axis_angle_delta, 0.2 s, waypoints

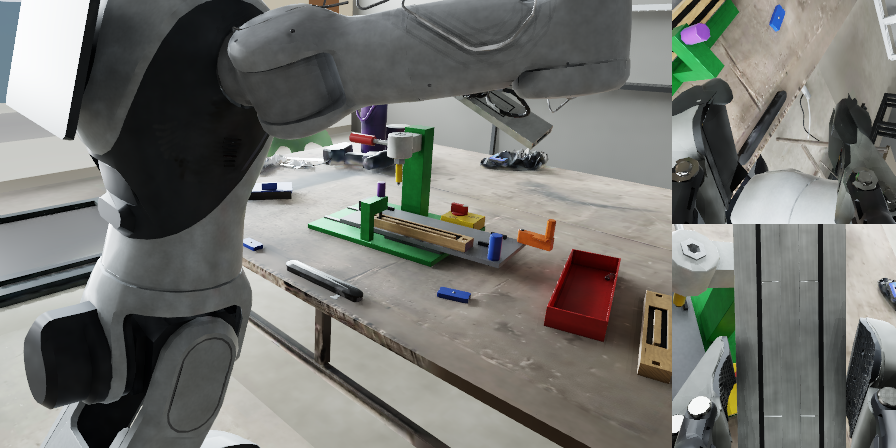R 511 -153 350, 42 86 -31, 83 -22 51, 60. L 413 104 303, 8 -87 -48, -42 -47 78, 46. Camera -370 -711 445, 64 68 -36, 73 -68 0

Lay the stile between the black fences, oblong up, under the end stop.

right position: 1.7 -2.6 -1.6; rotation: -0.51 0.81 -0.28 14.2; gripper: 1.9
left position: 1.6 2.2 -1.5; rotation: 0.12 -0.99 -0.11 13.8; gripper: 4.5
